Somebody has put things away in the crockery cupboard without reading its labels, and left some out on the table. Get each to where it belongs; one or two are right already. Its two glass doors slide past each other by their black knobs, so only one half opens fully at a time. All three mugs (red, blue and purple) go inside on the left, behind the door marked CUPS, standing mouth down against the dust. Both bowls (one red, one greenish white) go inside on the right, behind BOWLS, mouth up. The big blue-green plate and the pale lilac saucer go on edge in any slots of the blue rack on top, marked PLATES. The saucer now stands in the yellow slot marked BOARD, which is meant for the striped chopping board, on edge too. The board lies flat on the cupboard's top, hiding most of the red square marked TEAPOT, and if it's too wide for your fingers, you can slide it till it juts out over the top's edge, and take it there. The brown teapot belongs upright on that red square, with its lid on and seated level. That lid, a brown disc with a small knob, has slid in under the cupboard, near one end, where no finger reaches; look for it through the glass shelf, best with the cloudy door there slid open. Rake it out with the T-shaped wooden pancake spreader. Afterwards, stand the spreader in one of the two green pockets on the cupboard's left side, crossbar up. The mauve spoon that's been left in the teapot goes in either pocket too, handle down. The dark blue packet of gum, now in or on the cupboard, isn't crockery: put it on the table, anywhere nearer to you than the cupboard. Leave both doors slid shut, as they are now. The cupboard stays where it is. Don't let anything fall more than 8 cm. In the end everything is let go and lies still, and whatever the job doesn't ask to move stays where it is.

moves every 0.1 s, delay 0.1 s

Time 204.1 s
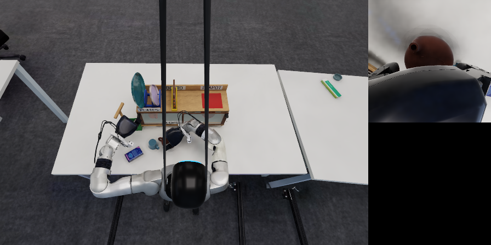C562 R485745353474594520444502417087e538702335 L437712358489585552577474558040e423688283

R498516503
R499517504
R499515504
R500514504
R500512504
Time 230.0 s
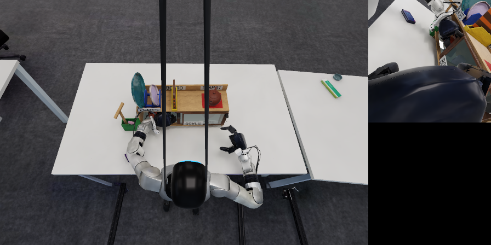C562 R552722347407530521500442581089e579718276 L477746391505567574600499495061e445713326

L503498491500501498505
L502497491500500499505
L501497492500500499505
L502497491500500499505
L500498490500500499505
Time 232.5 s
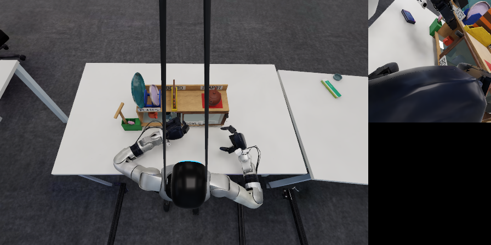C562 R552722347407530521500442581089e579718276 L495716368508541591600497492046e433711314

L497509521502497500500
L496510517
L498506514
L498502509501499500467
L498500505501499500467e500497502
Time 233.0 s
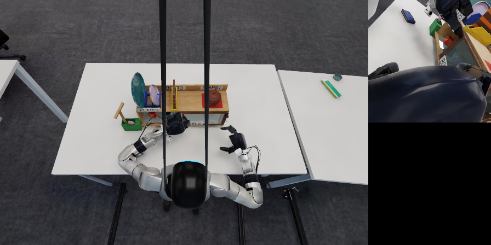C562 R552722347407530521500442581089e579718276 L495719374507539592600497494046e437713318

L499499502501500500476
L499499500501500500489
hold
hold
hold
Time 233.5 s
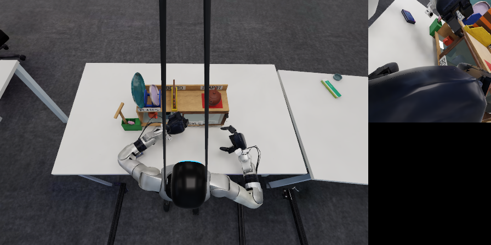C562 R552722347407530521500442581089e579718276 L495719375507539592600498494015e436712318

hold
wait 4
L490499500
L480499500
L463500498
L451500498
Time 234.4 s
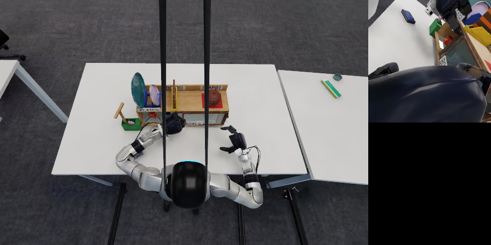C562 R552722347407530521500442581089e579718276 L490719375506538592600498494015e434710315

L442500498
L440499498
L437499498
L436499498
L439499499
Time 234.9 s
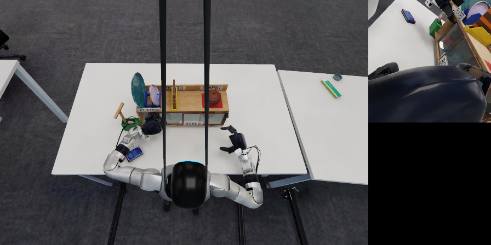C562 R552722347407530521500442581089e579718276 L464719374506538592600498494015e426703305

L441499499
L451500499
L459500499
L471500500
L478500500
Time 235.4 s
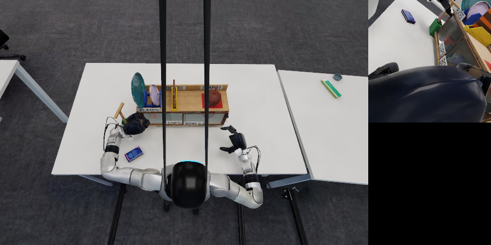C562 R552722347407530521500442581089e579718276 L444719374508538592600497493015e425700303

L486501500
L491502500
L494502500499497501531
L496502500499497501531
L497501500499498501523
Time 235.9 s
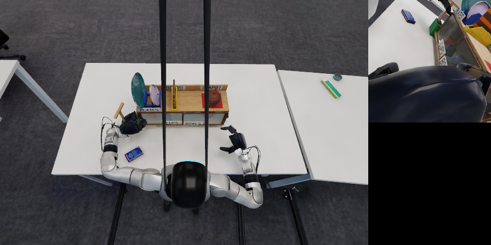C562 R552722347407530521500442581089e579718276 L441719374508538592600496493022e425700303

L498500500499499500516
L497500500499499500511
L497500500499499500509
L497500500500499500507
L498500500500499500506
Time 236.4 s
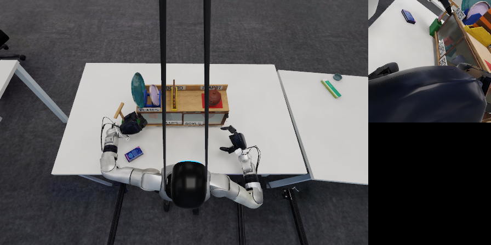C562 R552722347407530521500442581089e579718276 L441719374507538592600496494036e425700303

L498500500500499500506
L499501500500499500506
L499501500500499500505
L499501500500500500505
L500501499499500500505
L499496491499500500505
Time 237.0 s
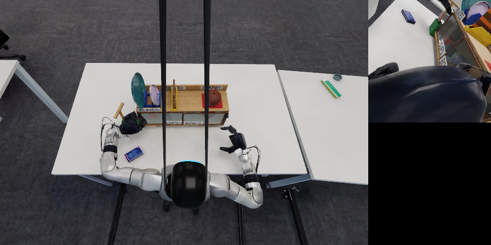C562 R552722347407530521500442581089e579718276 L441719374506538592600497495037e425699302

L499492484500500500505
L502489480500498496505
L505489481500496492505
L511494490497490483505
L514500500495484475505
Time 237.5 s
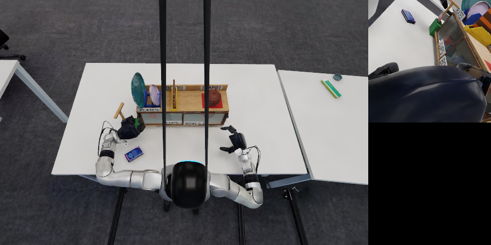C562 R552722347407530521500442581089e579718276 L440718367503542591600492500037e423695296

L515503504491481469505
L513505504488480467505
L512505502485482466505
L512506501484484465505
L512507499482487464505
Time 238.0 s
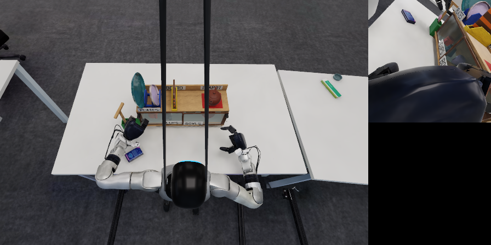C562 R552722347407530521500442581089e579718276 L445720367500556583585457530037e423696292

L513507497481489463505
L515507494479493462505
L516507492478496460505
L518505487477501458505
L518504483478504457505e501509489
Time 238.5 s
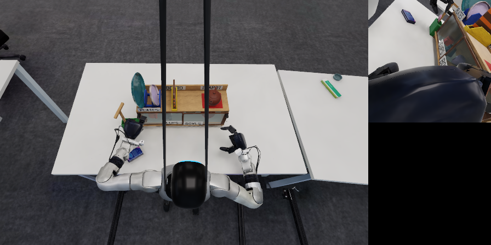C562 R552722347407530521500442581089e579718276 L450723366524574562546435560037e423699291

L517499476481509456505e502509485
L513494473486511455505
L508490470492513460505
L505487469497513465505
L503488474500510476505
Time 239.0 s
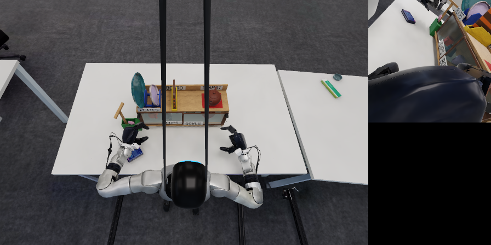C562 R552722347407530521500442581089e579718276 L455725353577555532510440579037e424703284

L503490481502507483505
L502494490502504491505
L501497495501502496505
L501500497500501499505
L502500497500501500505
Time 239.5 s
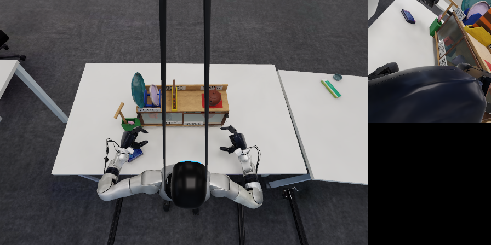C562 R552722347407530521500442581089e579718276 L455722348588538526504438578037e424705281

L502500498500501500505
L502500498500501500505
L502500499501501500505
L501500499501501500505
L501501499500500500505
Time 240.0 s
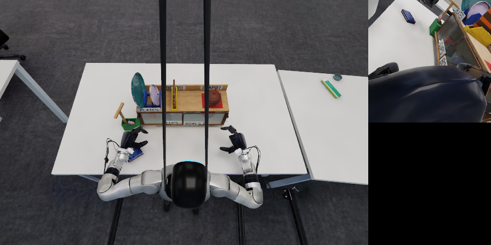C562 R552722347407530521500442581089e579718276 L455722347589538526504438578037e424705281

L500501500500500500505
L500501500500500500505
L500500500500500500505
L499501500500500500505
L500500500500500500505
L500500500500500500505
L500500500500500500505
L500500500500500500505
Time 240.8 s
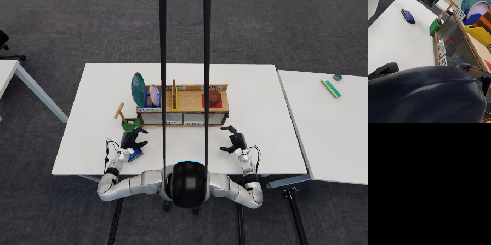C562 R552722347407530521500442581089e579718276 L455721347589538526504437578037e424705281

L500500500500500500505
L500500500500500500505
L500500500500500500505
L500500500500500500505
L500500500500500500505
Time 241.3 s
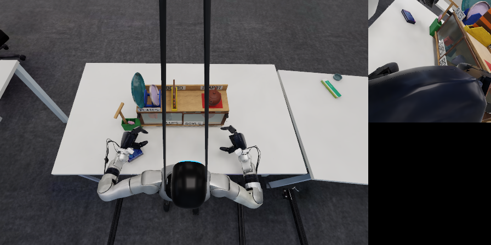C562 R552722347407530521500442581089e579718276 L455721347589538526504437578037e424705281

L500500500500500500505
L500500500500500500505
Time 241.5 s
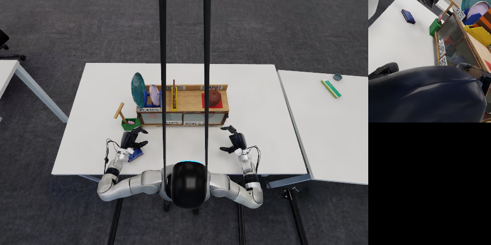C562 R552722347407530521500442581089e579718276 L455721347589538526504437578037e424705281

done
